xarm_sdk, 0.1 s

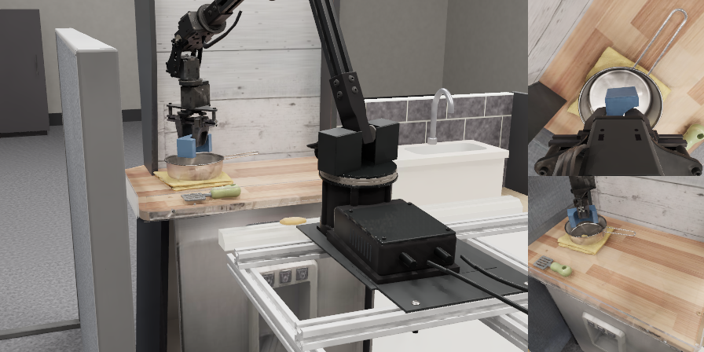R 339 140 70, 2 -1 -100, -76 -65 -1, 17. Camera -677 332 273, 92 -29 -25, -30 -95 0
arm.set_servo_cartesian([338.9, 139.8, 70.0, -179.3, -1.3, -49.4])
arm.set_gripper_position(278)

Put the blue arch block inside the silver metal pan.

arm.set_servo_cartesian([339.9, 139.7, 72.9, -179.3, -1.1, -50.2])
arm.set_gripper_position(0)
